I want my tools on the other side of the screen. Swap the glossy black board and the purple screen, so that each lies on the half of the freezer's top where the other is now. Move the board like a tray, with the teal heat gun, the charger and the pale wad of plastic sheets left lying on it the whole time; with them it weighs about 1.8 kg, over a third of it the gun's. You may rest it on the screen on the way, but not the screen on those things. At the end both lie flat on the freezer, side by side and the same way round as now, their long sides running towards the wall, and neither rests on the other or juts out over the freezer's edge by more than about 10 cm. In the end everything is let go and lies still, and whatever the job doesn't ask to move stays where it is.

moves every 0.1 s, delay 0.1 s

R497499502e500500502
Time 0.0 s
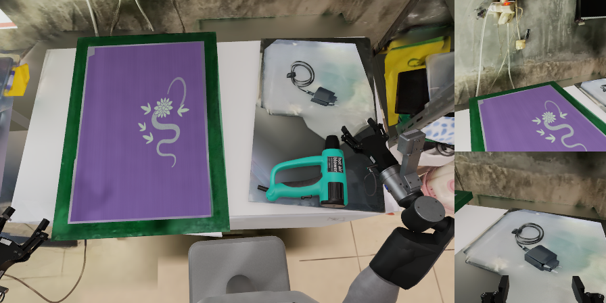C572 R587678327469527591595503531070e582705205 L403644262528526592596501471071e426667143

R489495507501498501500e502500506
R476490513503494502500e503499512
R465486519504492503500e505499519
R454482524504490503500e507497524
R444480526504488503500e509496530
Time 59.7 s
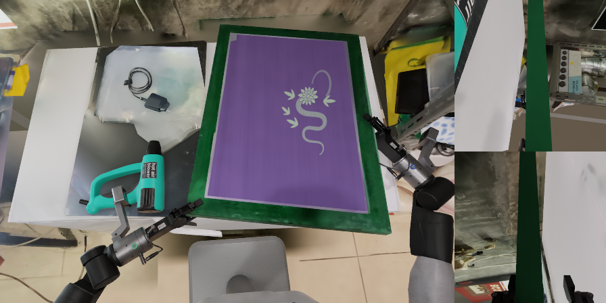C572 R598694336442511581497599484051e616689205 L484684273584511553502401516031e397653167

hold
R499501500500499500520
R499501500500499500520
R500501500500500500518
R501502500499501499505
R501502500
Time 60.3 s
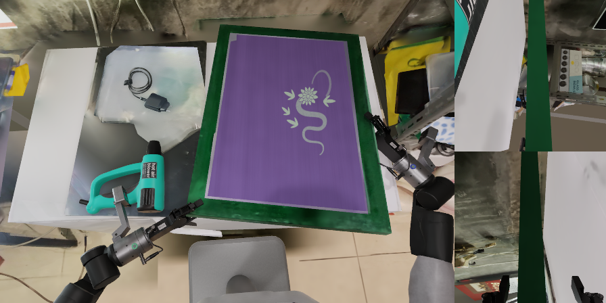C572 R598694336441511580497599485069e617689205 L484684273584511553502401516031e397653167

R501502500
R501502500
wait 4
R504499486
R507496471499502499500
R507495464499503499500
R503496463
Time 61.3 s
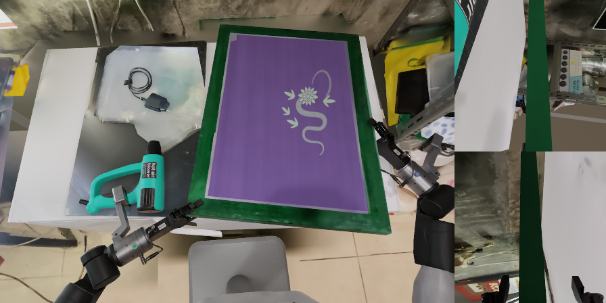C572 R599693329443512581499599484070e616688198 L484684273584511553503401516031e397653167

R500497463500503500500
R499496464500503499500e484500462
R499496463499503499500
R499494463500503500500
R498495464
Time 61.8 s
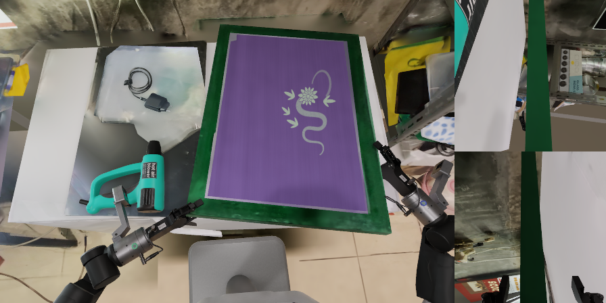C572 R599691313446513583499599484070e611687181 L484684273584511553503401516031e397653167

R498495463499503500500
R499494463499503500500
R499495463499503500500e487478462
R499495464500503500500e487473462
R499498463499503499500
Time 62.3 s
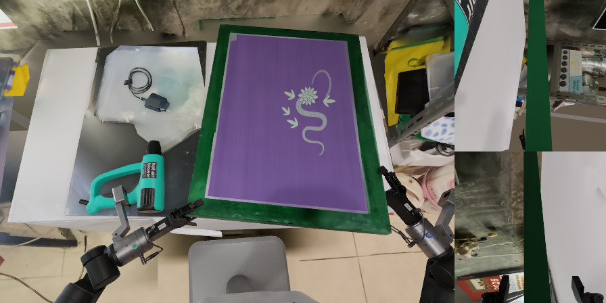C572 R598687295450513585498599484070e603681163 L484684273584511553503401516031e397653167

R499497463499503500500
R499495463499503500500e479470467
R500495465499503500500e482466470
R499498469
R500499477499502499500
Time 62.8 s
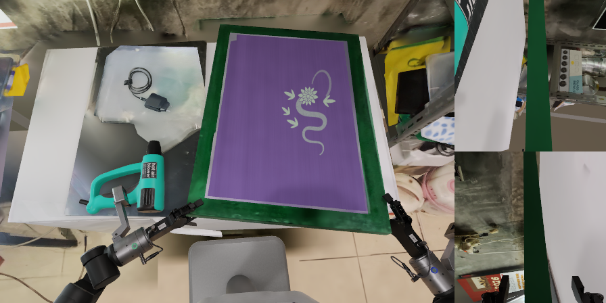C572 R597685277453514587498599483070e593668147 L484684273584511553503401516031e397653167

R496498484e488477485
R493497487500502500500e493473486
R491500488
R493499491500502500500
R492497493
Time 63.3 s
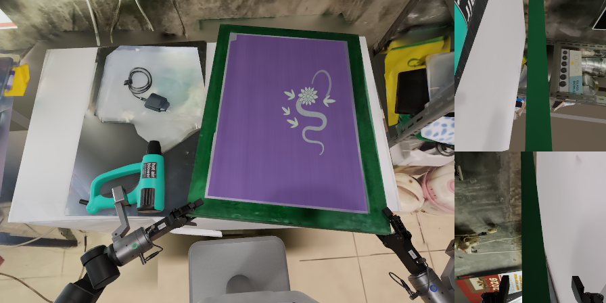C572 R594685267456515588499598482070e586658140 L484684273584511553503401516031e397653167

R495497494e499483494
R496498495e503480494
R494501494
R495499495
R497498497
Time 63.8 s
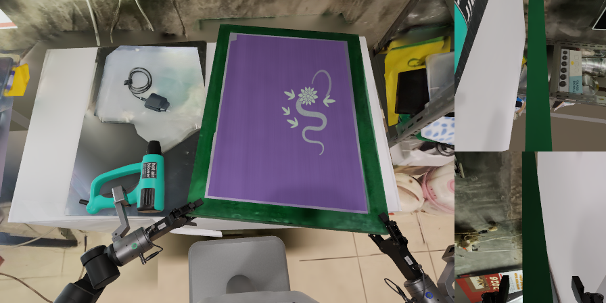C572 R592684265456515589498598483070e583653138 L484684273584511553503401516031e397653167

hold
Re500495499
Re500495499
hold
hold
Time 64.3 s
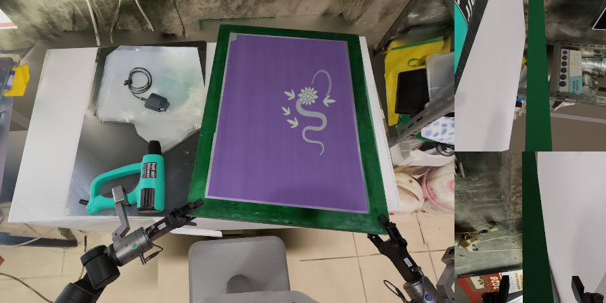C572 R591684264457515589498598483070e582652137 L484684273584511553503401516031e397653167

hold
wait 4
R500501500500501500460
R500500500500501500460
R500500500500501500460
R501500500500500500461
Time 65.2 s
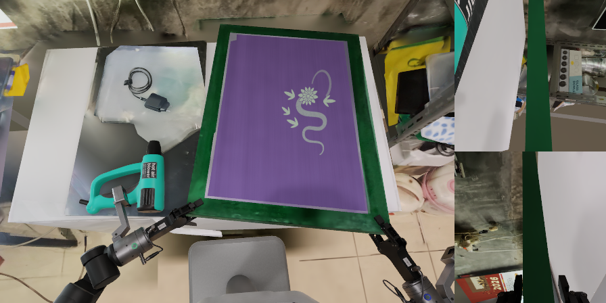C572 R591684264457515589498598483037e582652137 L484684273584511553502401516031e397653167

R501500499500500500466
R501500499500500500466
R501500500500500500466
R500500500 L500501500500499500540
L500501500500499500540
L500501500500500501535
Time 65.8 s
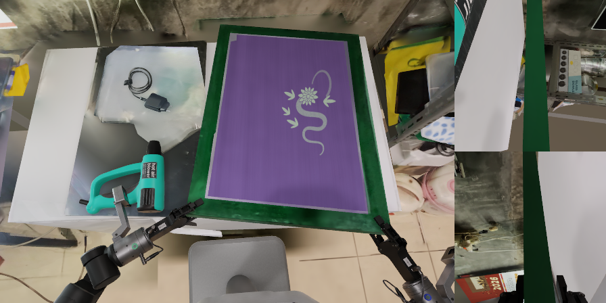C572 R591684264457515589499598483035e582652137 L484683273584510553502401515046e397653167

L498505500500500501515
L498504500
L499503500
hold
hold
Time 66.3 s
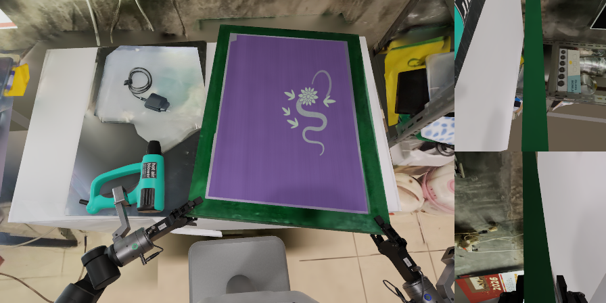C572 R591684264457515589499598483035e583652138 L484684273584510553502401515070e398653167

R505500502 L496501498
R511501504500498500490 L493500496
R514501506 L492499496
R514501507500497500490 L492499496
R514501506 L491499495
R514502506501497499490 L491499495
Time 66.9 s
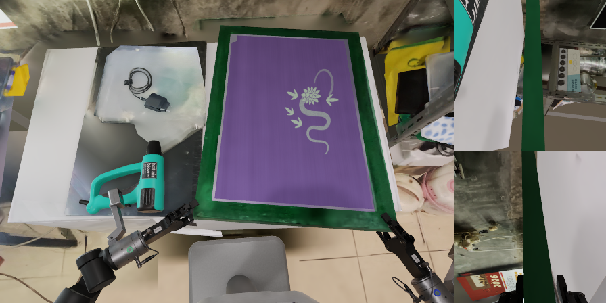C572 R596684266454515588498598482035e590653140 L481684271584510553502401515070e400653163

R511501505 L493499497
R510503505 L494499497
R510506505502498500490 L493499496
R512508505502497500490 L492499496
R512507505502498500490e518502510 L492500496
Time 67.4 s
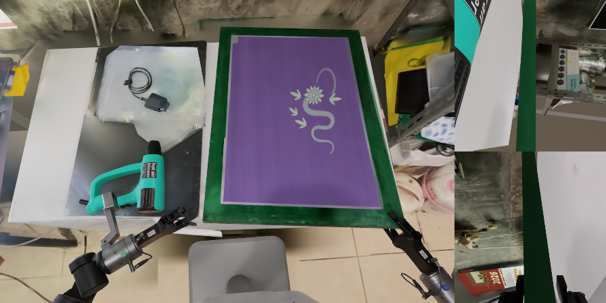C572 R601686267452514587499599484035e595656143 L478683269584510553502401515070e402652160

R511507505502498499490e519499509 L492499496
R512508505502498499490 L492499496
R509505505 L494499497
R506507504501499500490e511501507 L497500499
R506510503502498500490e512501508
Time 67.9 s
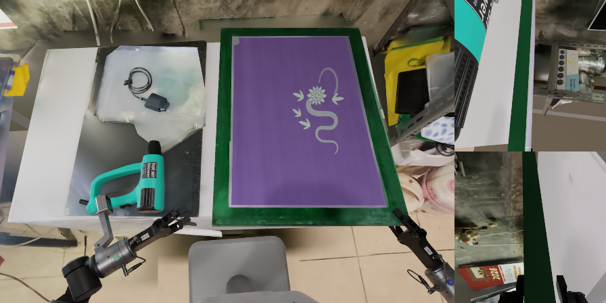C572 R607690269449512585500599486035e602659147 L475683267584510553502401515070e404652156

R506512503502498500490
R506513503503499500490
R505512502
R505510502502499500490e516493508
R506510502e521486508
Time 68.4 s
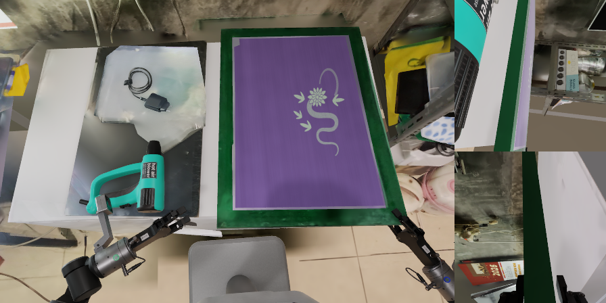C572 R610696270447508585501600491035e605663150 L475683267584510553502401515070e404652156

R503506501
R501506501501499500490
R501508501 Le498495501
R501508501502499500490e510496506 Le498495501
R501507501e512493506
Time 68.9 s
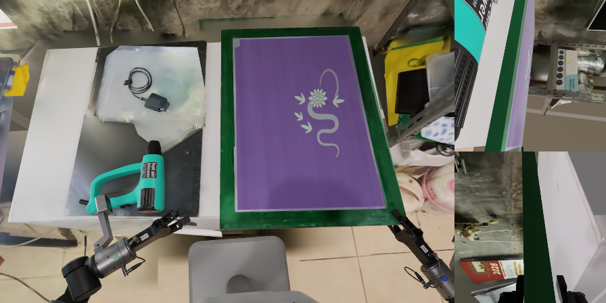C572 R611700270447506584500600493035e610660153 L475683267584510553502401515070e403651157

R501506501
R500505501501500499490
R500505501
R501505501501500500490e506498504
R501505501e507497505
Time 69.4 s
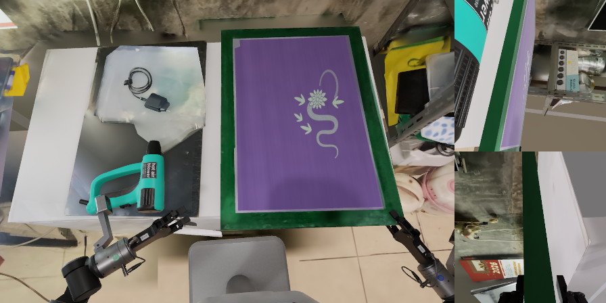C572 R611703270447505584501600495035e612660154 L475683267584510553502401515070e403651157

R501504501501499500490
R500504500
R500504501
R501504501501500499490
R501504501
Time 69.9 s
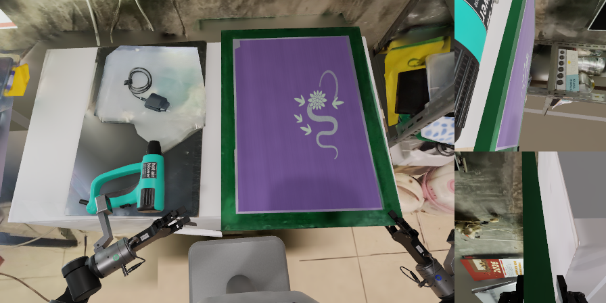C572 R612705270446503584500600496035e614660156 L475683267584510553502401515070e403651157

R501504501
R501504501501499499490e506499505
R501504501e506499505
R501504501501500500490
R500503501
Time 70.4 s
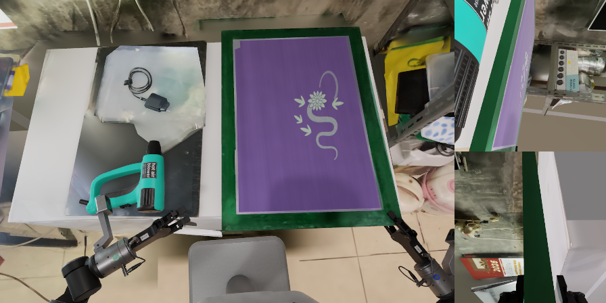C572 R612707270446502584501600497035e615660157 L475683267584510553502401515070e403651157

hold
hold
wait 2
R500499501500500499536
R500499501500500499536
R500498501501500500531
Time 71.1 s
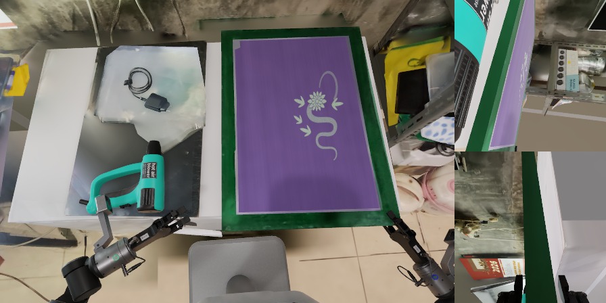C572 R612708271446502584501600498049e615661157 L475683267584510553502401515070e403651157

R500502499500499500512
R500503499
hold
hold
hold
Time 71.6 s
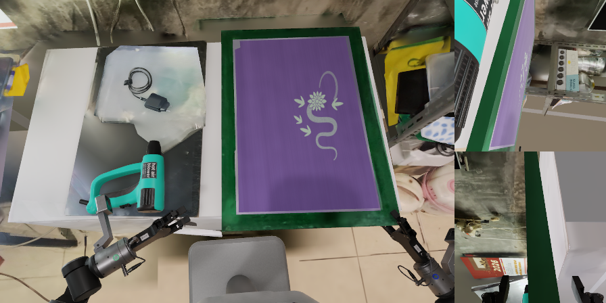C572 R612707271446502584501600498070e615661157 L475683267584510553502401515070e403651157

R508500487
R515500477
R518502476
R511502486
R509501489
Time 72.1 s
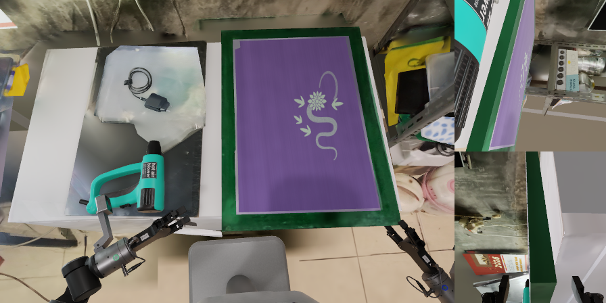C572 R616707264445501584501600499070e615658156 L475683267584510553502401515070e403651157

R509500487
R509501487
R507501490
R506500492e495502496
R506501493e495503496
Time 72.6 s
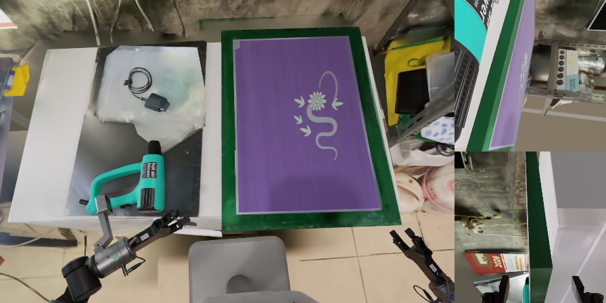C572 R620707258445502583501600498070e615656155 L475683267584510553502401515070e403651157

R506499494
R505500494
R505500493
R504501495
R502500497
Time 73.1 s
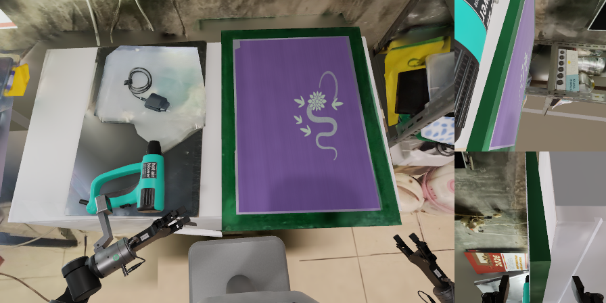C572 R622707255445502584501600498070e615656155 L475683267584510553502401515070e403651157

hold
hold
hold
hold
hold
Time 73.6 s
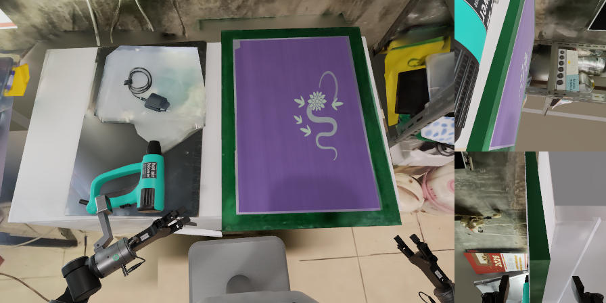C572 R622707255445502584501600498070e615656155 L475683267584510553502401515070e403651157

hold
hold
hold
hold
hold
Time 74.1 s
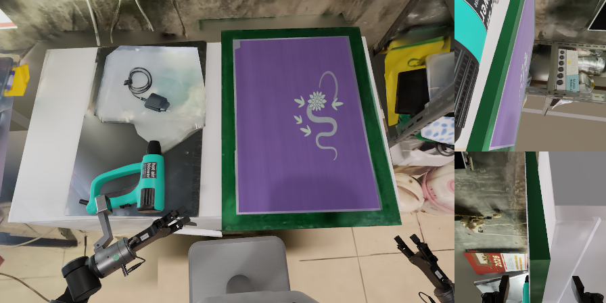C572 R622707255445502584501600498070e615656155 L475683267584510553502401515070e403651157

hold
hold
hold
hold
hold
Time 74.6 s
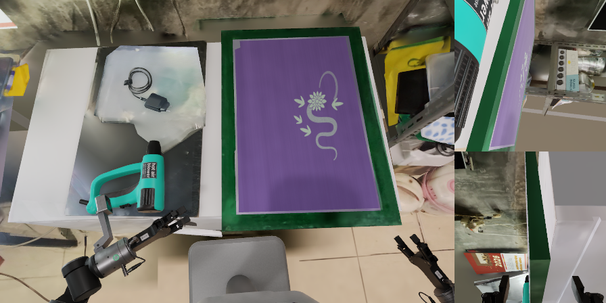C572 R622707255446502584501600498070e615656155 L475683267584510553502401515070e403651157

done
